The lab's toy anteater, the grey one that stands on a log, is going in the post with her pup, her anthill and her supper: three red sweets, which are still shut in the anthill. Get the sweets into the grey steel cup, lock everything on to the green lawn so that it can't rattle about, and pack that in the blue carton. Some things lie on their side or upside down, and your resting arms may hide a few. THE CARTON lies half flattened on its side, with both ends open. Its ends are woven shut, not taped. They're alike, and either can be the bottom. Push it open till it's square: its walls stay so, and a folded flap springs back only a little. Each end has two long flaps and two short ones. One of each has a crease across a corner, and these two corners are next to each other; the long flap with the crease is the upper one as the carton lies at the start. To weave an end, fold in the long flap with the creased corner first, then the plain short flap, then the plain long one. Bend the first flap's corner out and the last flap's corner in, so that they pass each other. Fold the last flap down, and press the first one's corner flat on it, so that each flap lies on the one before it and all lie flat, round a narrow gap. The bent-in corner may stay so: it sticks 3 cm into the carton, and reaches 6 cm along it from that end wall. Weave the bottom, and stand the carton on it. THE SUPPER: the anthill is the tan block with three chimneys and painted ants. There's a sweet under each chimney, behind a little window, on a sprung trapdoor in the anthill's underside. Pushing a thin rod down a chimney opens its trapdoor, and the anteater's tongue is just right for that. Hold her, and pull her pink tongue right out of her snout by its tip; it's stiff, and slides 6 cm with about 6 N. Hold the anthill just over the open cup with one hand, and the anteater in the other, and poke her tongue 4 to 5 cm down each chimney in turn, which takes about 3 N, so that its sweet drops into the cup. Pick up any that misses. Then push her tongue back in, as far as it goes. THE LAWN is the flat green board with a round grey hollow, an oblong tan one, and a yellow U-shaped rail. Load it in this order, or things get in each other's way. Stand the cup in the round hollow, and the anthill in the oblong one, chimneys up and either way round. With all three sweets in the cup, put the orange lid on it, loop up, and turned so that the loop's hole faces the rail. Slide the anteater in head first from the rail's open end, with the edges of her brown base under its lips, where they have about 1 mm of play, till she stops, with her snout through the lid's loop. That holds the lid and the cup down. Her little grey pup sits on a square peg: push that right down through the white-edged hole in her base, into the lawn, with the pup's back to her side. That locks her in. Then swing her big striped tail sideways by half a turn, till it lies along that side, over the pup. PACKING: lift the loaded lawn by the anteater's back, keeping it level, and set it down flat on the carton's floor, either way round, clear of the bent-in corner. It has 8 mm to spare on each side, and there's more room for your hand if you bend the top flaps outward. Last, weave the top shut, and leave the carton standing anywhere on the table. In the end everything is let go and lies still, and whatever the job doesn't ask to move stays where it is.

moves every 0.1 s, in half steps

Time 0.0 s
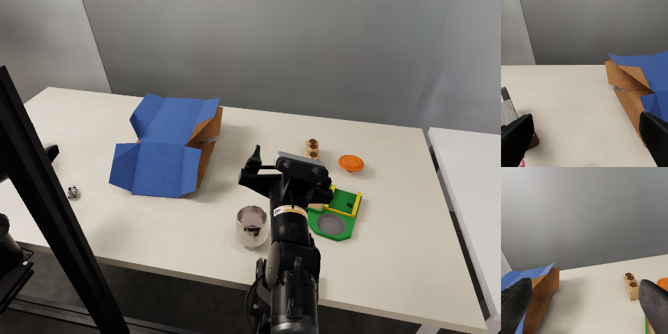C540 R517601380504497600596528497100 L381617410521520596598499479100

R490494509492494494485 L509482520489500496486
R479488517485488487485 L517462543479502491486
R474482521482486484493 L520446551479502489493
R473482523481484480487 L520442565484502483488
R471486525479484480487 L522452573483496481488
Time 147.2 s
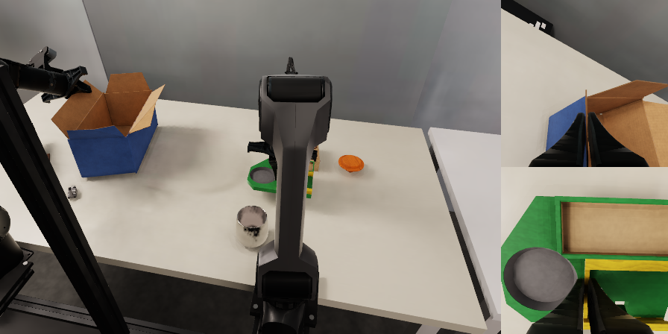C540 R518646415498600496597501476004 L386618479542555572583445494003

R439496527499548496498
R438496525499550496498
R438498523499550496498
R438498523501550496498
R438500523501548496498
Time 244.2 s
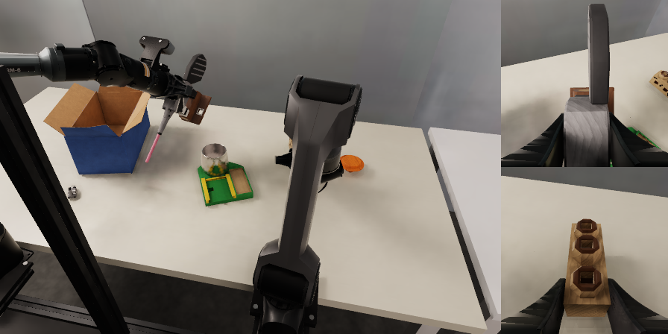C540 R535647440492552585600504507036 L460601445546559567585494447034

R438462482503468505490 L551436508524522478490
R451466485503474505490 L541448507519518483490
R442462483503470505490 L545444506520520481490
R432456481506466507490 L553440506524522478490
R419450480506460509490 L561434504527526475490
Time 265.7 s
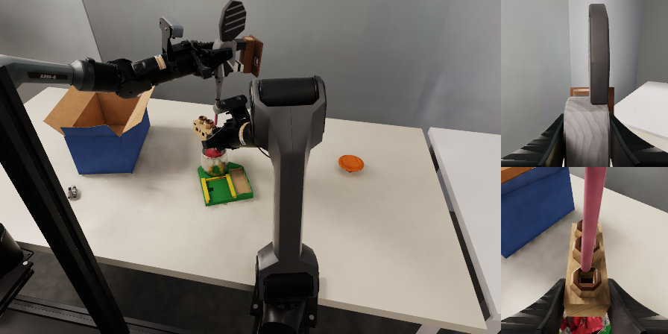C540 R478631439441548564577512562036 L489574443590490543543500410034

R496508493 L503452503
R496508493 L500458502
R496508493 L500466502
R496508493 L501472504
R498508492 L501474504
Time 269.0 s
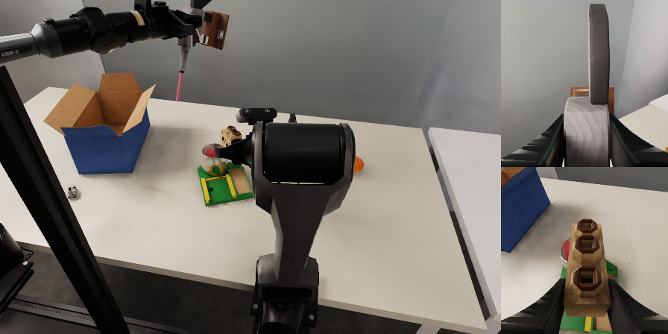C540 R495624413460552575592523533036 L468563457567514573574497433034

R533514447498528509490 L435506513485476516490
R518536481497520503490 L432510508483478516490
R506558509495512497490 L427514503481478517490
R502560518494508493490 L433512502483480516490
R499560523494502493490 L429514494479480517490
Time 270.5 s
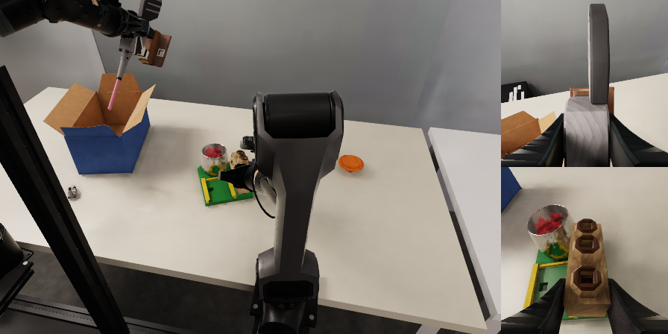C540 R497641414469556577595525520036 L438568453536551578591499458034

R493498504 L480506494495496505490
R493496504 L483504496497496505490
R495496503 L489502498
R495496503 L494502499
R495494503 L494502501
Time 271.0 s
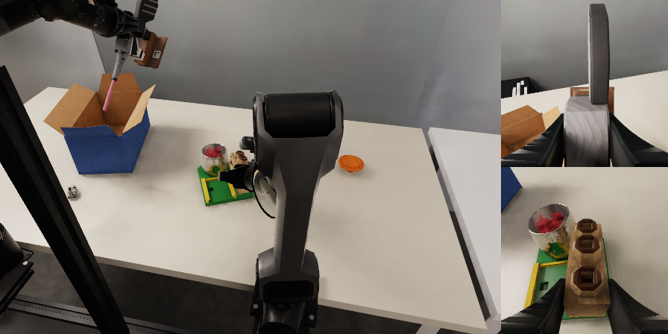C540 R497641414469556577595525520036 L436568452535552578591500460034

R495494503 L495502503
R495496503 L495502503
R495496503 L497502503
R497496503 L497502503
R497496503 L494502501
R495496503 L494502501
R495496503 L497502503
R497496503 L497502503
R497496503 L497502503
R495496503 L497502503
R495502505 L497502503
R496506509 L497502503
R494508510 L497502503
R495508512 L497502503
R495508512504496501490
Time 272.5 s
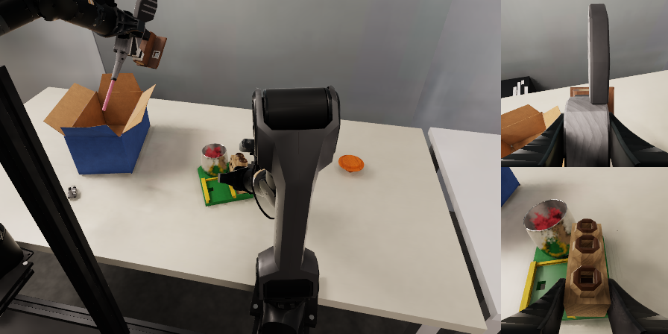C540 R497644414469557576595525520036 L436568452534553578592500460034

R495506512
R496500511 L499502502
R498496509 L499502502
R500496508
R500494508
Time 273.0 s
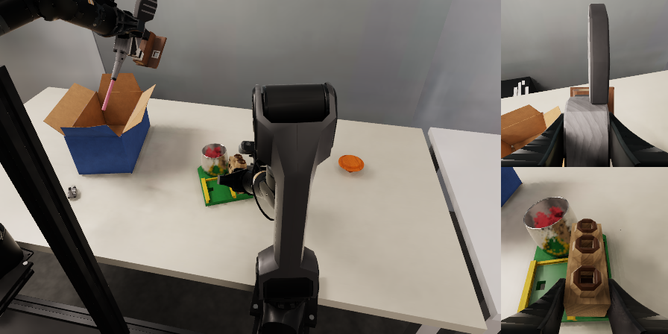C540 R496645415467556576594525522036 L435568452534553578592500460034

R499494506
R499494506
R499494506
R499494506
R499494506
R499494506
R499494506
R499496504
R499496504
R499496504
R499496504
R499496504
R501496504
R501496504
R499496504
R499496504
R499496504
R499496502
R499500502
R501504504
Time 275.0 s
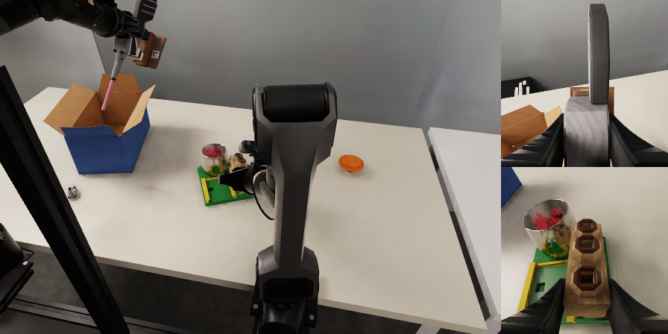C540 R496645415467555577594525522036 L435568452534553578592501460034

R501508504
R500510502
R500510502
R500510502
R500508498
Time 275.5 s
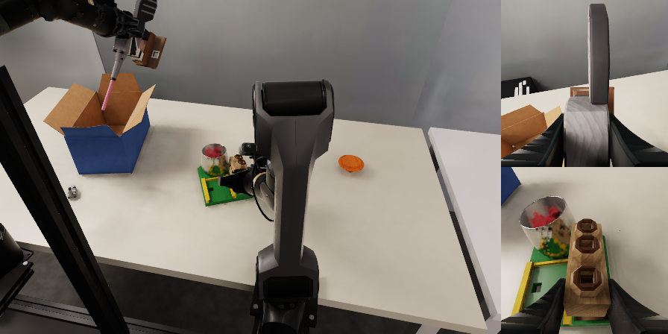C540 R496647416467555577594525522036 L435568452534553578592501460034

R500504498
R498502500
R497504503
R499506502502500501490
R498506500509498502490
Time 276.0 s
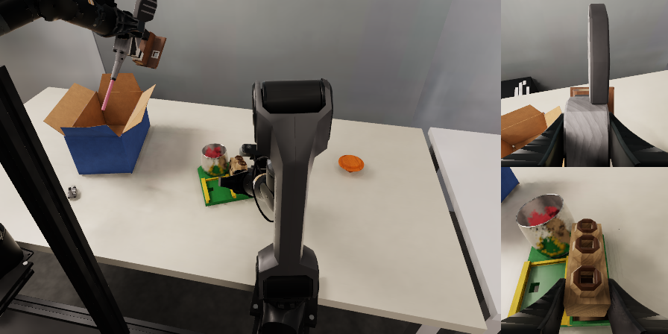C540 R496648416467554577594525522036 L435568452534553578592501460034

R498506499513498503490
R499508496513500503490
R503504497509500502490
R507502496506500499490
R510500498
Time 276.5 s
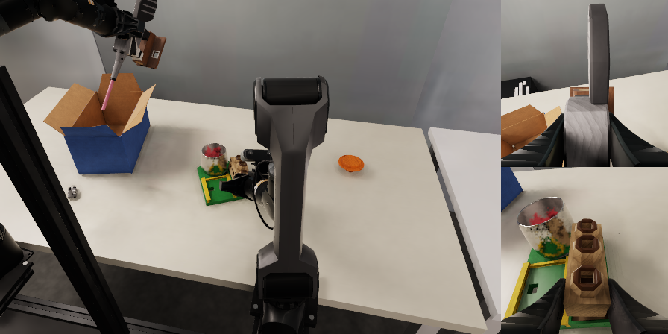C540 R497648417467548581594525524036 L435568452534553578592501460034

R509502496501498498490
R503506495502498489490
R498508492502498481490
R494510491502498475490
R496510491500500473490
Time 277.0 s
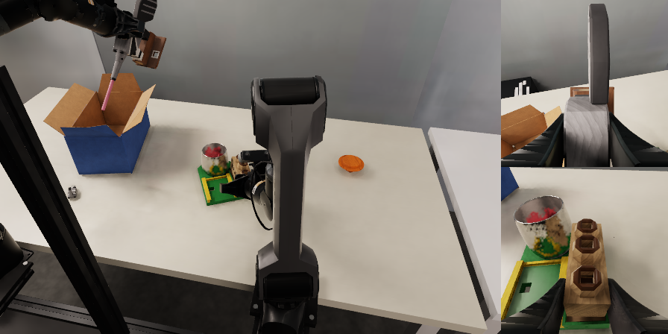C540 R498649417470548582595516525036 L435568452534553578592501460034

R498510490500500473490
R497512488500500473490
R497510488497500480490
R499510488495500489490
R502508489495500495490
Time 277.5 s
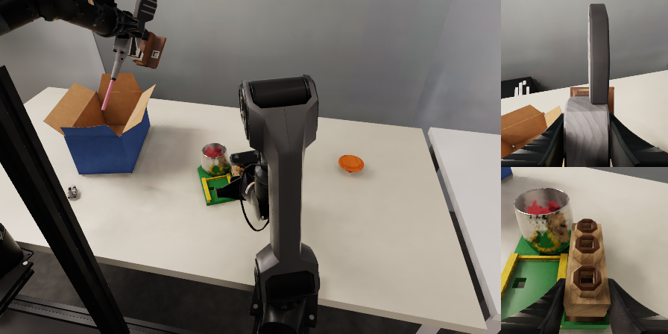C540 R497649417477550584597501525036 L435568452534553578592501460034

R500508490
R499508488
R499508488
R500508490
R500508490
R499508488
R499508488
R500508490
R500508490
R499508488
R500502492493498506490
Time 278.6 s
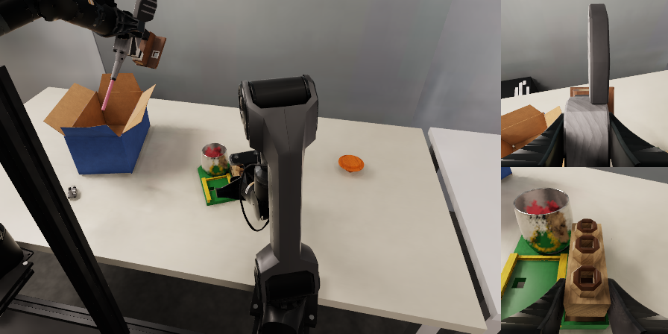C540 R497649417478550584597501525036 L435568452534553578592501460034

R502494493491496513490
R501490494488496519490
R497486497487496522490
R495488497487498522490
R497488497487498522490
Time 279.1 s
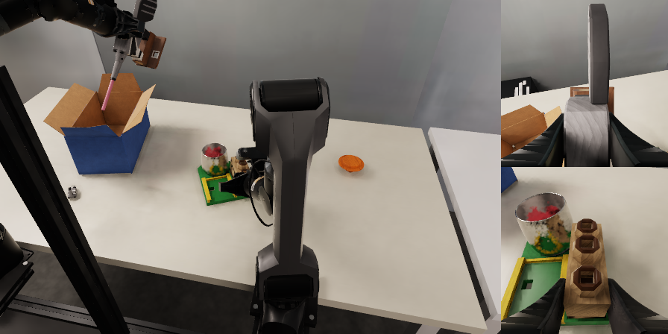C540 R498647416471552580596515525036 L435568452534553578592501460034

R499494494488500517490
R497498497489500515490
R498504499494498508490
R500506500
R500506500
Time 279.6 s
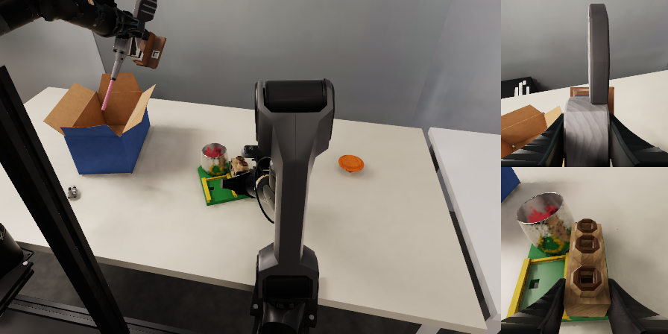C540 R497648416467554577594525523036 L435568452534553578592501460034

hold
hold
hold
hold
hold
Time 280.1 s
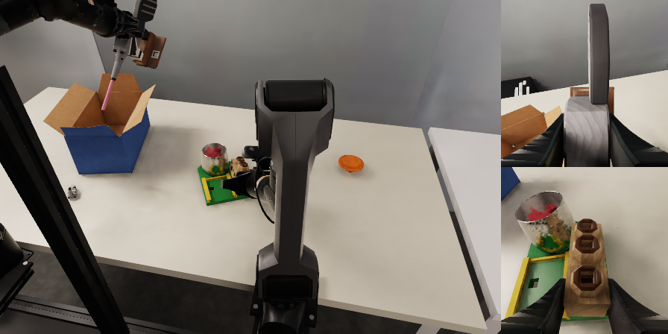C540 R497648416466554577594525524036 L435568452534553578592501460034

hold
hold
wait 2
R499498502
R497498505502500500490
R496500507
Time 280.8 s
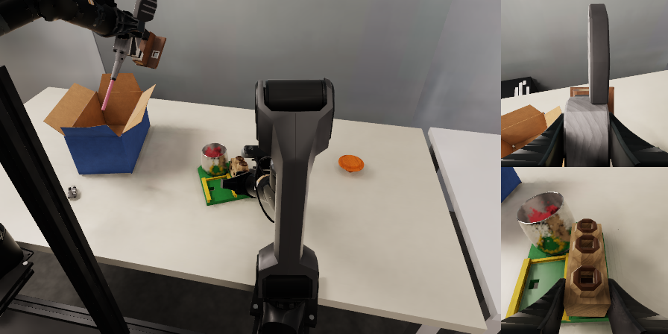C540 R497648416466554577594524525036 L435568452534553578592501460034

R494500508
R496500507
R497500503
R498502500506500501490
R498506499511500502490
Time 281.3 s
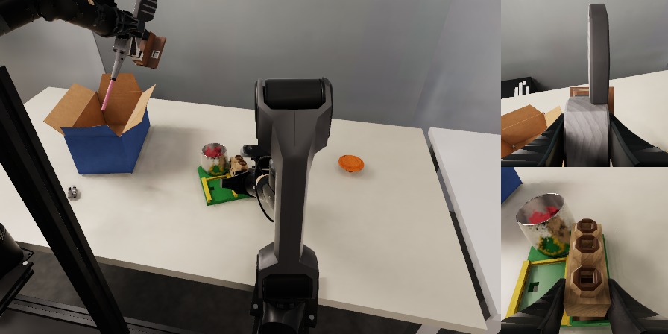C540 R497648417465552578594524526036 L435568452534553578592501460034

R499508496513500503490
R500510492513502503490
R504506493508502500490
R509502494
R511502493
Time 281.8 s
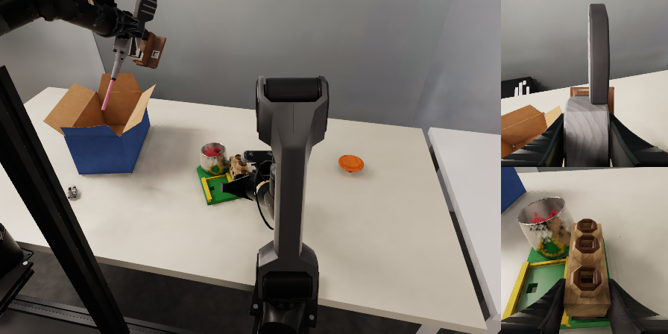C540 R497649418465546581593523527036 L435568452534553578592501460034

R511504493500500498490
R504506491502500489490
R500508490502500481490
R498510490502500475490
R500510490502502473490
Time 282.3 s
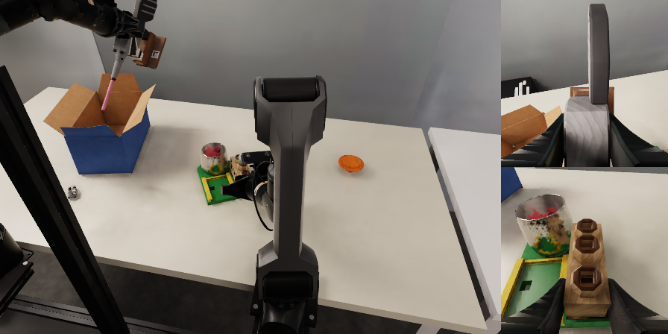C540 R498649418468547582595515528036 L435568452534553578592501460034

R499510488502502473490
R499510488502504473490
R499510488499502480490
R504508489497502488490
R504506489497502495490
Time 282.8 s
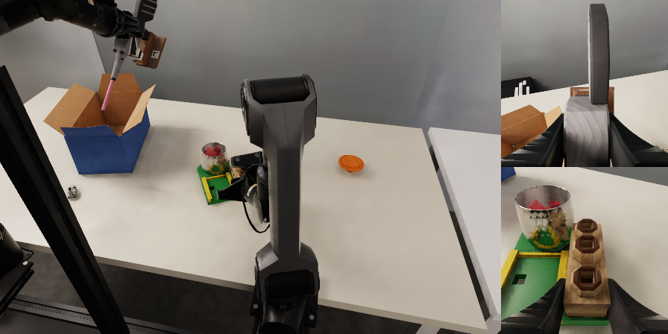C540 R497650418476548584596500528036 L435568452534553578592501460034

R501506487
R501506487
R502504489
R502504489
R502504489
R502504489
R502504489
R502504489
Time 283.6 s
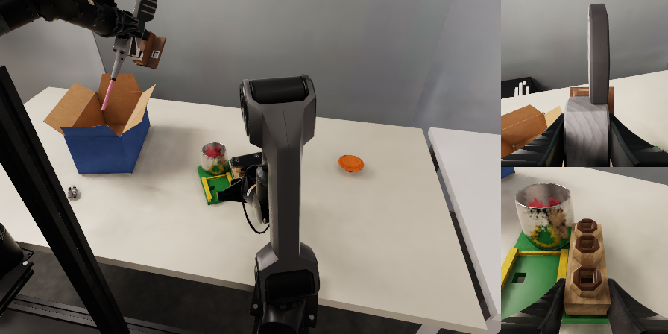C540 R497650417476548584596500527036 L435568452534553578592501460034

R500504492
R501502494
R501502496
R501502496
R500504498
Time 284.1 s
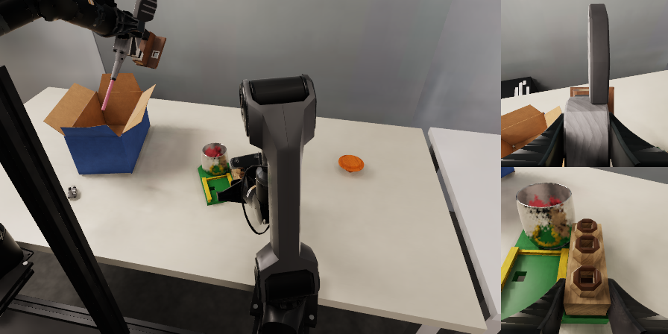C540 R497650417477549584596499527036 L435568452534553578592501460034

R500502498
hold
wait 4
R500502498498500500516
R500502498498500500516
R500502498500500500513
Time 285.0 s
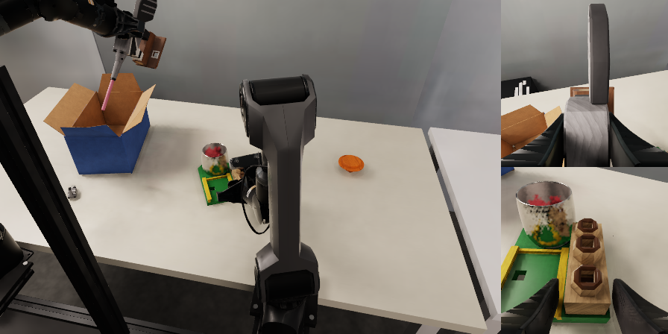C540 R497651416477549584596499527050 L435568452534553578592501460034

hold
hold
hold
hold
hold
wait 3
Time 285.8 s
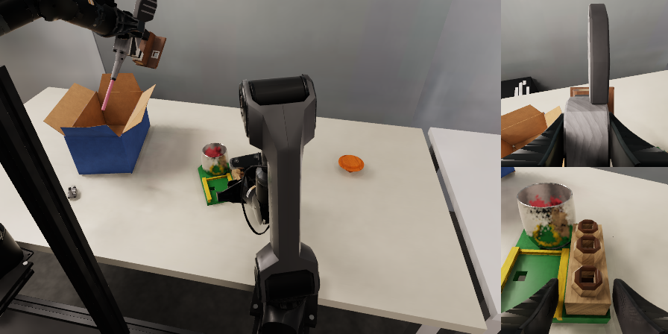C540 R497650416477549584596499527050 L435568452534553578592501460034

hold
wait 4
R505480470499498502500
R510460438
R477436438502492516500
R439428451503486528500
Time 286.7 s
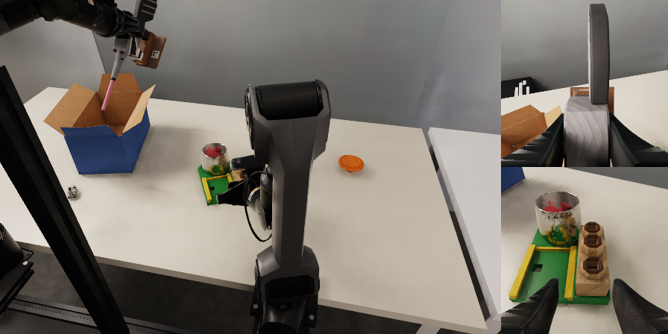C540 R496643409473546584596503529050 L435568452534553578592501460034

R410420478504482536492
R400418493505482540492
R396416504506484542492
R394410513508486541500
R395410515506488544495
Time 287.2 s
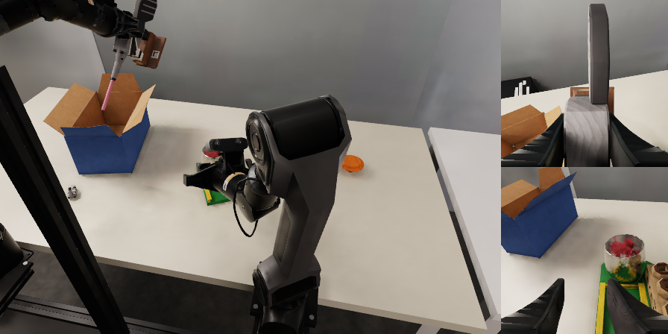C540 R474627407450532581586527543039 L435568452534553578592501460034

R395410515504490544500
R394412513502490545494
R391414510500490545500
R400428505497492540500
R412440502496492534500
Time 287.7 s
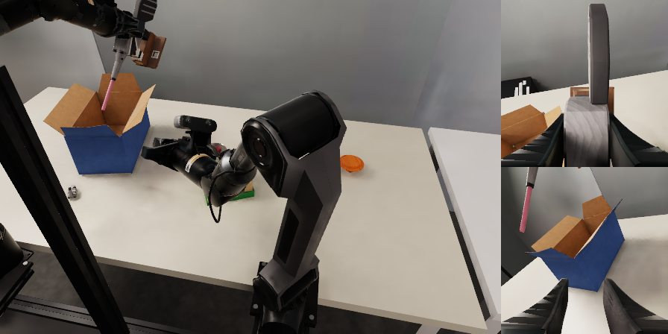C540 R451612408437516576572549549032 L435568452534553578592501460034

R420446503497492532500
R448462504499496521500
R445464501497496521500
R440462500497494521500
R436460499497494523500
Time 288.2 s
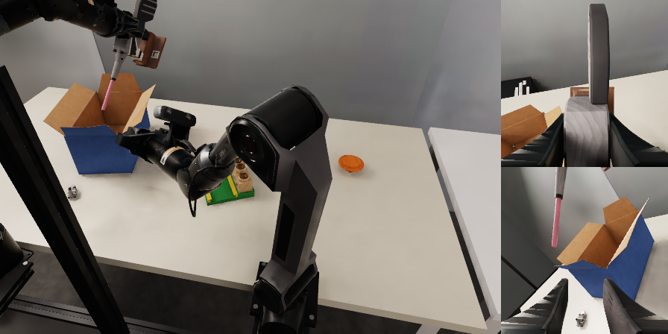C540 R439606407433508573562561550032 L435568452534553578592501460034

R442462499497494521500
R452470507498494517500
R462476513499496513500
R468480514500498508500
R472482511501498506500
